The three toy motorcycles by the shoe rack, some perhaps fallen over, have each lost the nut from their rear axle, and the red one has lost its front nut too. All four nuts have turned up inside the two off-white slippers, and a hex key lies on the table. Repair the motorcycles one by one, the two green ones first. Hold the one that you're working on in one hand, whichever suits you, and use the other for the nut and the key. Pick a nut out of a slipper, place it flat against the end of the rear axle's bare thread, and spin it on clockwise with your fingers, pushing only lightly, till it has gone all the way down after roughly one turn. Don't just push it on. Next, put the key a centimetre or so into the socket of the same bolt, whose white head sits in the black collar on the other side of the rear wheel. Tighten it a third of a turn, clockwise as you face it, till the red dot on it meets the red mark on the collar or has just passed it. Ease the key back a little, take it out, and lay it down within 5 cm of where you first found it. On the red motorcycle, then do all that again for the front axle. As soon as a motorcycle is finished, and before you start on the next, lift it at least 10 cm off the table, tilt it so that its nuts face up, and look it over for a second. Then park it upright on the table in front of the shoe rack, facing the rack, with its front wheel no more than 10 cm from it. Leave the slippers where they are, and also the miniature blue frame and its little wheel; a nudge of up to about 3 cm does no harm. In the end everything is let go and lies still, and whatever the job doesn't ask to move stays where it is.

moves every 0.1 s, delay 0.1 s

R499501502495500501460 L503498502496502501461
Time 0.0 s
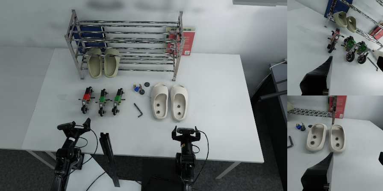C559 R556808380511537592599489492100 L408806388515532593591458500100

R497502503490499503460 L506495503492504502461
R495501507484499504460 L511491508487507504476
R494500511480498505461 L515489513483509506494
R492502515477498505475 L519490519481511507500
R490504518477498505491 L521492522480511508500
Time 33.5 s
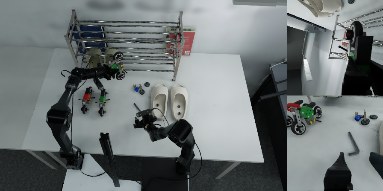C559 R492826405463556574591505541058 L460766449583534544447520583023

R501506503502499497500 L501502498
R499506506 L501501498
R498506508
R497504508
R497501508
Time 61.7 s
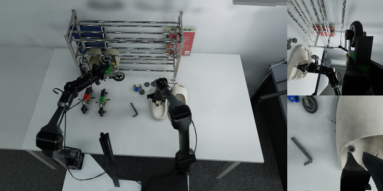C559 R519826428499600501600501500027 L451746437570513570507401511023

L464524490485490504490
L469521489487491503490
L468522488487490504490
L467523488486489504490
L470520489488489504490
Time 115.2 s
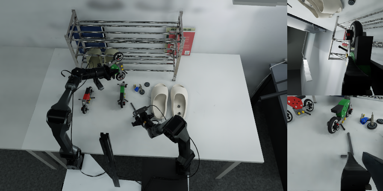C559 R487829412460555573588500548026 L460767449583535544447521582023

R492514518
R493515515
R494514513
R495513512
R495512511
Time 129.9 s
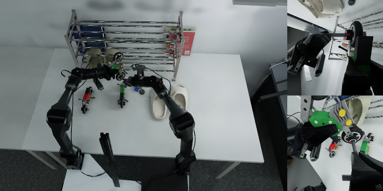C559 R471778436429558540570566529008 L460767449583535544448521582023

R500500496494502510493
R499500496497501505493
R499499496498500503493
R500499497
R500500497
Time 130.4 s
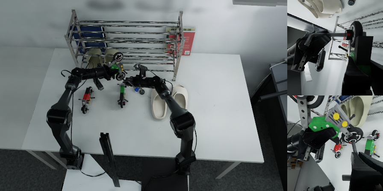C559 R471778436424553538563574523008 L459767449583535544447521582023

R500499496
R500499497
R499500497
R499500498
R499500498
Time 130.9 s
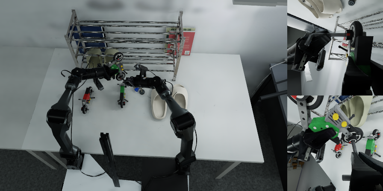C559 R471778436424552538562575522008 L460767449583535543448521583023

R499499498
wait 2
R499499499503498495493
R498499498506497490493
R500498498506498491493
R502498497504499494493
R504498494
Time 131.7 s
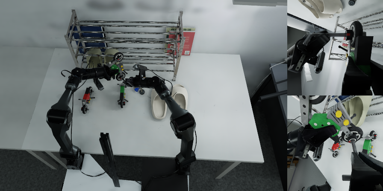C559 R472777435427556539567569527008 L460767449583535543448521583023

R505498492
R507497487
R508496484
R508502482501500498493
R507508482501501495493
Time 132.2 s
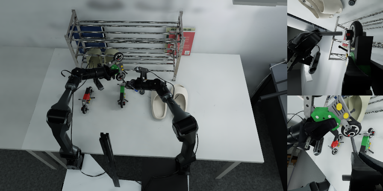C559 R474777430428557539568568527008 L460767449583535543448521583023

R507522485503503491493
R507531488506505488493
R506531492507505488493
R507532494509504487493 L500500500514506507490
R507532495511504486493 L500500500529511514490
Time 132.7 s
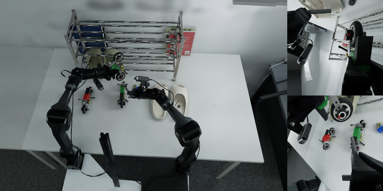C559 R478788422437566542578557528008 L460767449583535543448520583023

R506527497511503488493 L500500500532512516490
R505528497514502489493 L500500500538514519490
R505530496517500489493 L500500500542516521490
R502521498515499492493 L500500499534513517490
R502522502515499493493 L501500498532513517490
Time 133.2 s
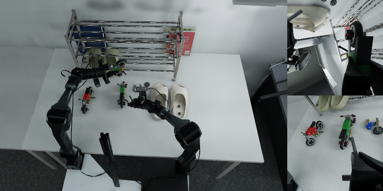C559 R481804418451569552587536534008 L460767449583535543467467589023

R501526506515499493493 L501501498533513517490
R501531507515498493493 L501501498534514518490
R499537508515498491493 L501501498536514519490
R496538509516498492493 L501501498538515519490
R495535510516499493493 L501501498536514518490
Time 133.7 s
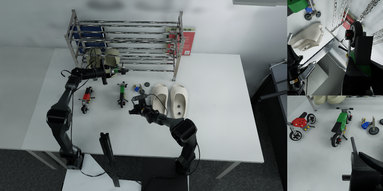C559 R483817418457565563589520541008 L459767449583535543496426567023

R497530508515500493493 L501501498536515519490
R497525507514501492493 L501501498535514518490
R498520505512501493493 L501501498532513517490
R499514504509501495493 L501501498524510512490
R499511504506501497493 L501501498514506507490
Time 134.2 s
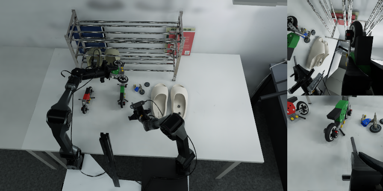C559 R483830419464558573590503543008 L459767449583535543526407524023

R498510503504500499493 L501501498506503503490
R498510502503500500493 L501501497
R497510502 L501501497
R496508501 L501501498
R496508501 L501501498
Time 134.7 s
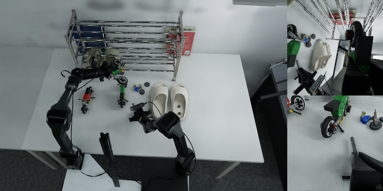C559 R484834420466557575591499542008 L459767449583535544531406516023

R496508501 L501501498
R495506501 L501501498
R496504501
R496502501
R496501500
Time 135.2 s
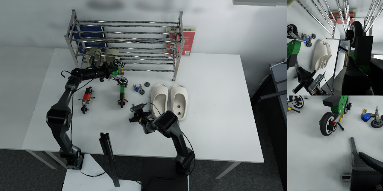C559 R484837420466557575591499542008 L459768449583535543531406515023

R496501500
R496501500
R497501500
R497501500
hold
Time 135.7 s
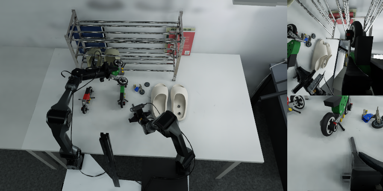C559 R483837420465556576591499542008 L459768449583535543531406515023

hold
hold
hold
R499500500500500499520
R499500500500500499520
R500500500500500500514
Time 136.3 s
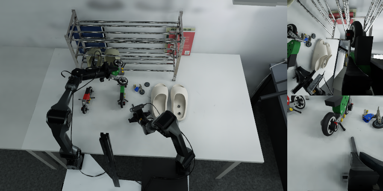C559 R483837420465555576590499543019 L459768449583535543531406515023

R501499501
R501499502
R501499501
hold
R501492501 L496488498502496496490
R501484501 L492477495504493491490
R507475503496501501500 L489467495506490488490
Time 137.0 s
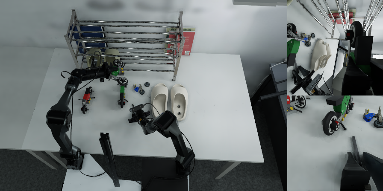C559 R483837420465556575590499543027 L459766448583533545529405515023

R512468505492501502500 L487463496507488487490
R524470506485502502500 L486463497507487487490
R532474505481502502500 L485464497507487487490
R538480501480503500500 L489477499505491492490
R541483497481504498500 L493489501503496496490
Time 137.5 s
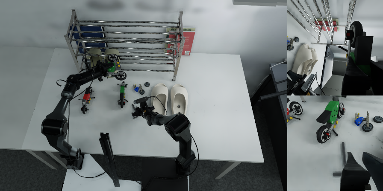C559 R490826422466567565592509539027 L455751445579513560510401508023

R538486496484504497500 L496498502
R539487495486505496500 L498501502
R541486495487506496500 L499501501
R541486495487507496500 L499501501
R542488495487507495500
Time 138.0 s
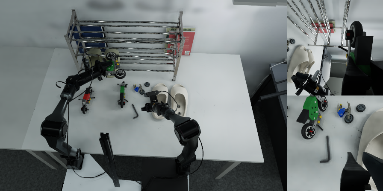C559 R506821421473582550595513529027 L455749445578510562507400507023

R543491494486507494500
R539493495487507495500
R540495494487507494500
R542497493486507494500
R538498494487507494500
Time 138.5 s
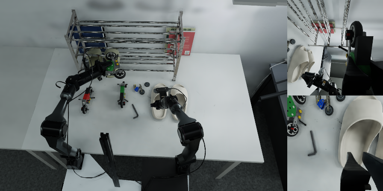C559 R522818420483592536598511518027 L454749445578510562507400507023

R540501492486507494500
R542504490485507494500
R539505490486507495500
R539505488485507495500
R537506487486506495500
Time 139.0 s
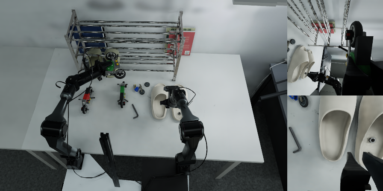C559 R538817417493598520600506506027 L454749445578510562507400507023

R535506487486506495500
R526505489490504496500
R520507491492503497500
R516510493494502498500
R515511493494502498500
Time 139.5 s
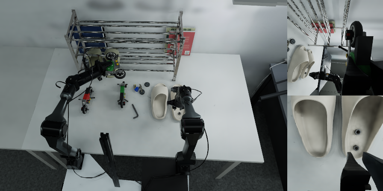C559 R548820414498600506600502498027 L455749445578510562507400507023

R514510494495501498500
R511507494496501498500
R507507495497500499500
R505509495
R504511496
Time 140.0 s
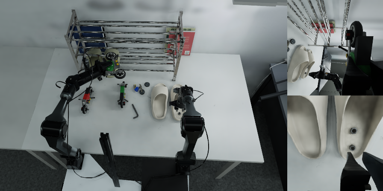C559 R551822413499600503600501497027 L455749445578510562507400507023

R503512495
R503511497
R503508498
R503506498
R503504498
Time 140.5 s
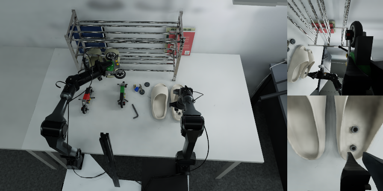C559 R551825413499600501600501497027 L455749445578510562507400507023

R503504498
R503504498
R503504498
R502503498
R502502499
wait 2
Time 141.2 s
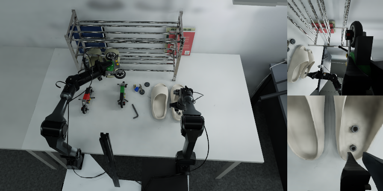C559 R552826412499600501600501497027 L455749445578510562507400507023

hold
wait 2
L491505498496498501490
L482510496492496503490
L472516493486492504490
L466519488483490504490
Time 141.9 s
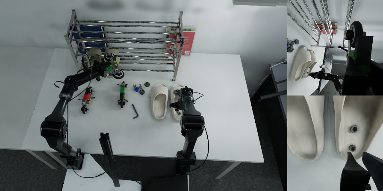C559 R552826412500600501600500497027 L451752445576515563510401512023

L472515488486491503490
L470517488486490503490
L468519487486488504490
L473515489488490503490
L471517488487489503490
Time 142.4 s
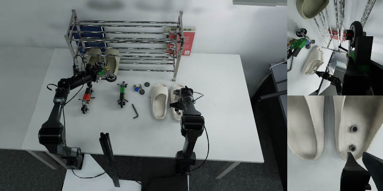C559 R552826412500600501600500497027 L438759441566532568513406533023

L468519487486487503490
L473515488489488502490
L472517487488487503490
L468519486487486504490
L474515489489488503490
